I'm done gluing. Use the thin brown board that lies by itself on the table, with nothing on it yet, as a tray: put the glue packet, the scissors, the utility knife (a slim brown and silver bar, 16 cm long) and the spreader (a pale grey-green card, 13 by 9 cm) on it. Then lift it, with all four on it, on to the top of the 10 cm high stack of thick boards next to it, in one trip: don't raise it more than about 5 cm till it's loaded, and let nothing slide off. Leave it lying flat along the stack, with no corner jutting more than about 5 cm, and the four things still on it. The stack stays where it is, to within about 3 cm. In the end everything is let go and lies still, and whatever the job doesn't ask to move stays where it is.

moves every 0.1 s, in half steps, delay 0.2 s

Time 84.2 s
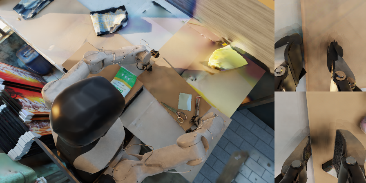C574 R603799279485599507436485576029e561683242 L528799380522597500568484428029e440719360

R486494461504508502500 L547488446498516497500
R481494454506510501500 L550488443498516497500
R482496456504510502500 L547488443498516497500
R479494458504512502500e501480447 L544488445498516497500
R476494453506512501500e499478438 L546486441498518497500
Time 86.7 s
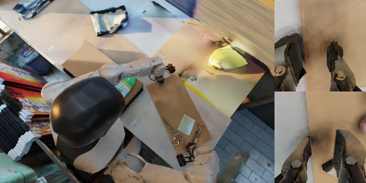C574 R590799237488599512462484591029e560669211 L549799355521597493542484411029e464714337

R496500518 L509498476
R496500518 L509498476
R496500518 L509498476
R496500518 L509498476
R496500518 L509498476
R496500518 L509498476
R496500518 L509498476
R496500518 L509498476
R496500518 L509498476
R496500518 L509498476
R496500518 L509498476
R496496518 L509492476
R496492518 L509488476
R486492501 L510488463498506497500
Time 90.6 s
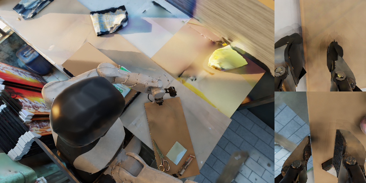C574 R560798191491599513481485597029e553659201 L546798315520597489523484404029e458721342

R497508517 L501504474
R497502517 L501502474
R497500517 L501500474
R499500518 L501500474
R499500518 L499500476
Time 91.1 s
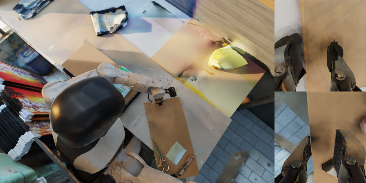C574 R559799190491599513481485597029e554660200 L546799315520597489522484404029e458721342

R497500517 L498500474
R497500517 L500500473
R499500518 L501500474
R499500518 L499500476
R497500517 L499500476
R497500517 L500500473
R499500518 L500500473
R499500518 L499500476
R497500517 L499500476
R497500517 L500500473
R499500518 L500500473
R500500510 L499500481
R500500503 L497500490
R501498494 L496498498
R504498485 L493496508
R503480488 L495480506500506497500
R501462492 L500464503505512494500
R493444515501498502500 L504440505511522487500
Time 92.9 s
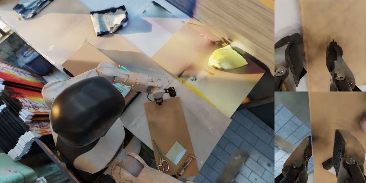C574 R560798190491598517481482597027e553660201 L545798315520597486520482404027e457721343

R485436533505496504500e481452559 L502426509515528484500
R481450551508492504500e485464558 L495434514515526484500
R475470553505490506500 L492444513514524485500
R475480558506490505500 L492456513513522488500
R478480561508490504500 L489458513513522488500
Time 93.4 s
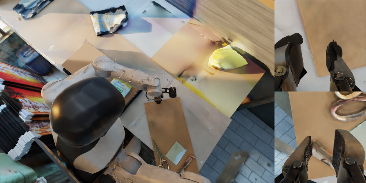C574 R557786197488597520478478595027e549651210 L543785316528596490500490401027e453716351

R477478564509490506500 L486460515513522488500
R479478560509490506500 L487462517513522488500
R479478560508490504500 L487464517512522486500
R477478564508490504500e483482530 L485464516512522486500
R478478561508490504500e485484526 L485466516512520489500
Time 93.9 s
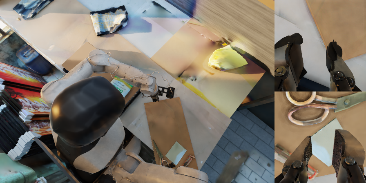C574 R551781213481595526471470591027e545646215 L540776319536593493480501402027e447710358

R477478559509490506500 L485466516512522489500
R476478562509490506500 L483464517512522486500
R479480560508490504500 L483466517512520486500
R479478560508490504500 L482468516512520489500
R476478562509490506500 L480468517513522488500
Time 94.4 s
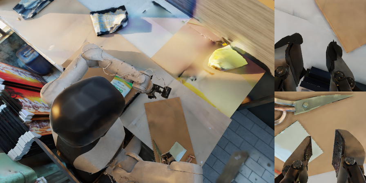C574 R546775227475592531466462586027e541642220 L536769322544590494464512407027e440706364

R478480558508490504500 L482468516513520488500
R479478560508490504500 L476470515512520489500
R477476564509488506500 L475470516511522487500
R478480558508490504500 L476474518511520487500
R478480558508490504500 L471476519512520489500
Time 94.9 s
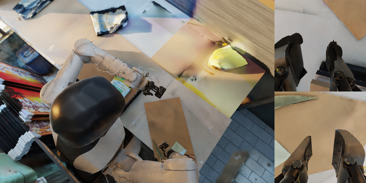C574 R540769244468588535460454579027e536638223 L530761326552585493448526419027e429702369

R476478562509488506500 L467476516513522488500
R479478560508490504500 L469478518512520489500
R481480559508490504500 L465482516512522489500
R479478563510490503500 L461480518512522486500
R479480560510490503500 L460484517510520490500
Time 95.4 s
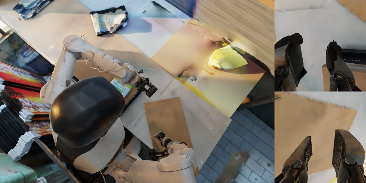C574 R534764260461583539456446572027e534636225 L522756330560580491437539433027e416699373

R477482559508490504500 L456486518510520490500
R476484562508490504500 L453486520511520487500e423502497
R477486559508490504500 L454490519512518489500e426504494
R474488559508490504500 L449496515510520490500
R472490563508488504500 L442498515509522488500
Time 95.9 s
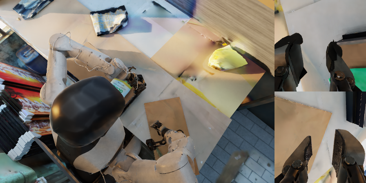C574 R528759274455579542453440565027e533636227 L513753335565574487431551449027e400697374

R473490557508490504500 L444500519508518491500
R473492557508490504500 L443502517508518491500
R468494561506490505500 L440500517510522490500
R469496560506490505500 L440504517508518491500
R468498558508490504500e520520520 L441504518508518491500
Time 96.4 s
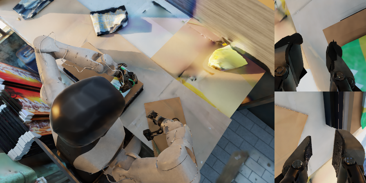C574 R521756291448574543451433555027e535639232 L499751340570568480429564470027e379695369

R465500560508490504500e521524522 L439504518510522490500
R467498559508492504500 L443502520508518491500
R468500558508492504500 L443502517508518491500
R465504560508492504500 L440502519509520488500
R465504558506492505500 L443502520507518490500
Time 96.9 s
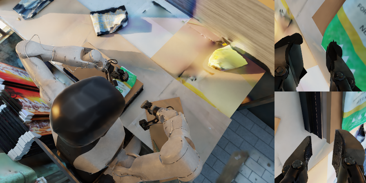C574 R513755304442569543449428547027e539643238 L486751344572564473431572488027e364692361

R464504556506492505500 L443504524508516491500
R462506560508492504500 L442502523510518490500
R464508556508492504500e514534532 L445504523508516491500
R468506551505492504500e515534527 L454512522508516491500
R475504543505494504500 L463518517507514492500
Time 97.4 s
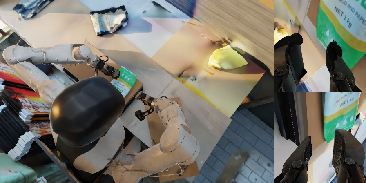C574 R503756321436564543449423538027e540649249 L470751349573559464440580509027e352688350

R477502537505496504500 L471520514506512495500
R481504529504496502500 L477516512505508496500
R487502522 L482512509502506496500
R491502519501498502500 L486512505503506498500
R492502516 L489514505502506499500
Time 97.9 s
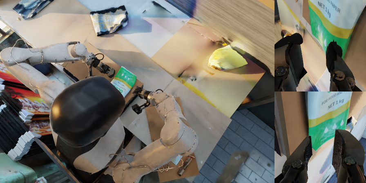C574 R497757330432560542449420532027e542655254 L463754353572556459447582521027e350687348

R493504515503498500500 L491514504502504499500
R494502512 L494514505502504499500
R495502514 L494512502500504497500
R493502515501498502500 L494514502502504499500
R495502511e507512502 L493512500502504499500
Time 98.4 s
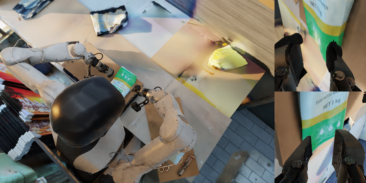C574 R494757333431559542449419530027e541657257 L461756354572556458450583525027e350688348

R498502504 L497506500
L497504500
R504500502
R504500502
hold
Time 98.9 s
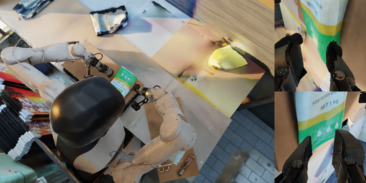C574 R493757335430559541450419530027e542659258 L460758355571555457452583527027e351688348

hold
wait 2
R498518501500502500520 L504518499500502500520
R497536502500504500520 L508536497500504500520
R493546500500504500513 L508544497498502501513
R494548499 L508544497498502501500
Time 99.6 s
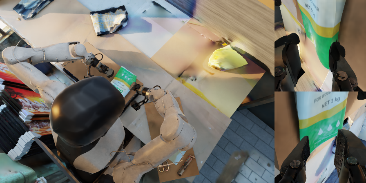C574 R494758335431558543450419530033e542659258 L460759354571555456452583527033e351688349

R492534499 L508532497
R493520500 L508518494
R491510504 L509510496
R489508505 L510506493
R488504507e502510503 L510504493
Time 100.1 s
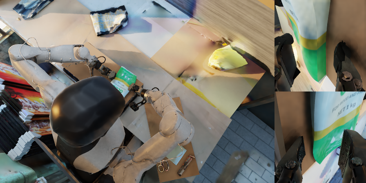C574 R492767336432558544450419531045e542665263 L463768353570555455452583528046e355691354

R488502507e504508502 L511502492
R489502505 L511500492
R492502503 L510500493
R491502502 L508500494
R491502502 L507498492
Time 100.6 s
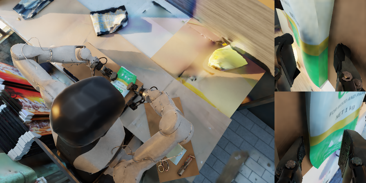C574 R490768338432558544450419530045e542666264 L465769352570555455452583528046e357691355

R491502502 L507498492
R491502502 L508500494
R491502504 L508500494
R488502504 L511498492
R488498504 L510494493
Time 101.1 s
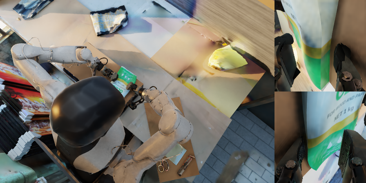C574 R489768338432558544450419530045e542666264 L466769352570556455452583528046e357692355

R490494503 L510490493
R490484503 L508482491
R490474503 L508472491
R490464503 L508460494
R491460504 L510454497
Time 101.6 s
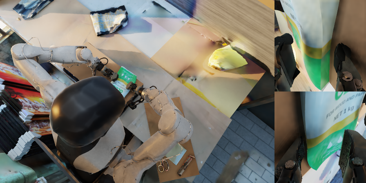C574 R489767339433559544450420532047e542666264 L466769351569557456450582527047e357692355

R492472503 L509466496
R491484502 L511480495
R490490500 L508486494
R491492502 L508486494
R490492503 L509486496
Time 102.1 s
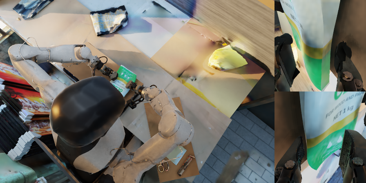C574 R489762339433560544449420531048e541662262 L466764351569557455450582527048e356691354

R490492503 L509486496
R491492502 L508488494
R491494502 L508488494
R491494502 L508488494
R491494502 L508488494
R491492502 L508488494
R491492502 L508488494
R491494502 L508488494
R491494502 L508488494
R491494502 L508488494
R491494502 L508488494
R501492492501500502500 L519488486
R511492482501502502500 L531488477500504497500
R526494468501504502500 L546486464500508497500
R536494458502506503500 L554486455500510497500
R544492452501506502500 L563484447499510496500
R546492451501506502500 L564484445499510496500
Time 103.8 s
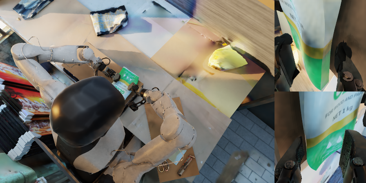C574 R493762334434559546450420533048e543660258 L471764347568557454450582528048e359692357

R539492459501506502500e528496450 L554484453499510496500
R538492457501506502500e530498446 L556484451499510496500
R543492454501506502500 L561484448499510496500
R541492455501506502500 L558484450501510494500
R541492455502506503500 L558484450499510496500
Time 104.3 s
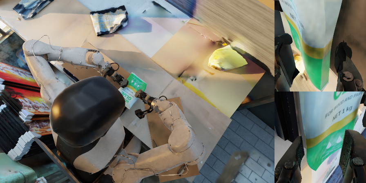C574 R505761322437560549452420535048e549658246 L484763337565557450452582531049e369696364

R543492454502508503500 L561484448499510496500
R541494458501508502500 L559486452499510496500e559532519
R541496458501506502500e516502444 L558488450499510496500e561534515
R543500451501506502500e518508440 L561494445498510497500
R540500456500506503500 L557494449498508497500
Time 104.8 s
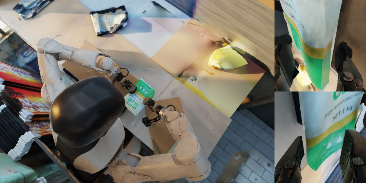C574 R518761310440559554455420538048e552657234 L498763327562557446454582535049e383701370

R541502458501506502500 L556498451499508496500
R544506455504506502500 L560500451499508496500
R541508458502506503500 L556502451498508497500
R539512459501506502500 L556508451498508497500
R541516458501506502500 L558512450498508497500
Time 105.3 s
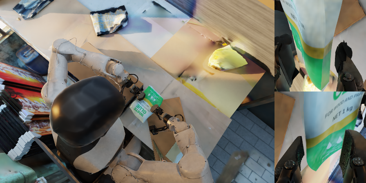C574 R530763298443559557457419541049e555658222 L511765316559557443457582538049e400708372

R538516460501506502500e510520460 L553512451498508497500
R538518460501506502500e512524459 L552514452499508498500
R541520458502506503500 L556518451499508498500
R537520463 L553518454498508497500e562532477
R537522463501504502500 L550520453498506497500e560532473
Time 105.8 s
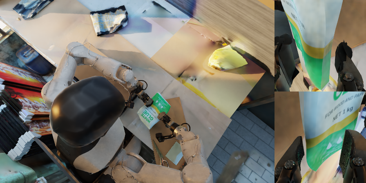C574 R542769288447560560459420543049e557663213 L524769306555557439459582540049e416713370

R540524460501506502500e508532460 L555520450496506498500
R539522462501506502500e507534455 L552518452498508497500
R539522462502506503500 L552518452498508497500
R540524460501506502500 L555520450499508498500
R537524463501506502500 L552520452499506498500
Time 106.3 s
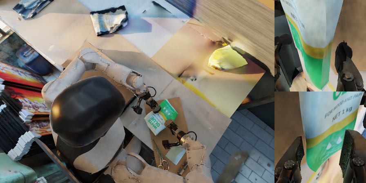C574 R553775277449559562462420545049e560670205 L537776297552557437462582542049e432719363

R537524463501506502500e501540457 L550518450496506498500
R541526458501506502500e499546451 L554520448496508498500
R535520467504506502500 L547518456499506498500
R533526474503504500500 L542522459499506498500
R533532474501504502500 L540530460499506498500
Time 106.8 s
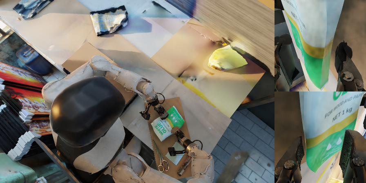C574 R565782266453559565464420548049e560679197 L549783287549557434464582544049e446722353

R522534479e502548479 L530534466
R512534489e499546478 L518532474
R506526498 L510526483
R500522500 L505522484
R502512496 L497512492
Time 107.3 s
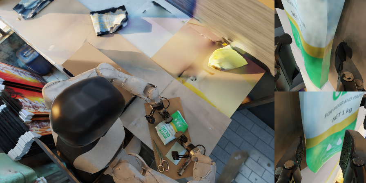C574 R571790260454559566466419548049e561689193 L557791281547557433465582545049e455725343

R506504491e495516484 L491504502
R514496482e489516471 L485494513
R520492473 L479492525
R522476466 L478474538
R527458465 L479456543
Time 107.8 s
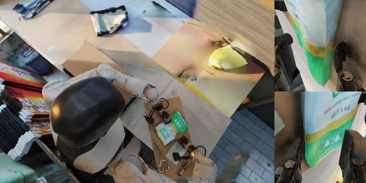C574 R573792258453558567466419547047e560693190 L555793281547556432466583545048e454726344

R525460469e472506449 L484454536
R521466477e474512455 L486464528
R511480492 L495480516
R506492498 L500492510
R499502496 L502498506
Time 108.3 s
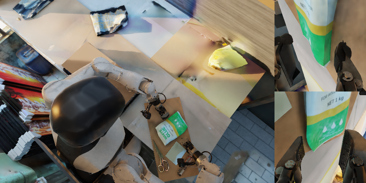C574 R578784251453558567466419547047e555694182 L550785288547556432466583544048e448722352

R496504495 L502498506
R496504495 L502498506
R498504497 L502498506
L501498504
hold
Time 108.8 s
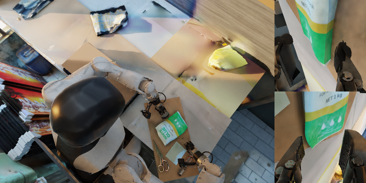C574 R579783251454558567466419547047e555694181 L550784289547556432466583545048e448722352

hold
hold
R504500485507506502500 L503502510
R506502471511510505500 L504504519
R508508447514518509500 L507506530
R513508436521522512500 L508506534499498498500
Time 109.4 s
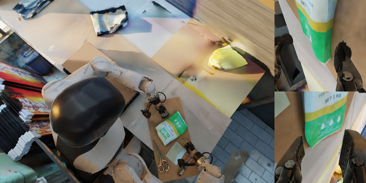C574 R579783249454556569468417545047e554695179 L550784290547556432466583545048e448722353

R509510428521526512500 L511508542
R502520419514526512500 L510510547
R500510446513520508500 L508508534
R493510446506522505500 L509508533500496500500
R487508438505530504500e411540426 L511508539
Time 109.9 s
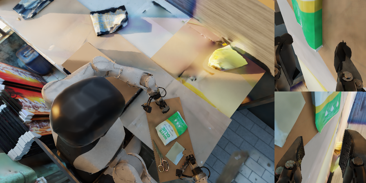C574 R580784234465538586484408535047e547703172 L552786299548555432466583544048e448721353

R490504443504528502500e421530436 L508508534
R483502446503528500500 L509508536
R478498449502532499500 L511508542499498498500
R476504453498524501500 L510506535
R478502454498524501500 L508506531
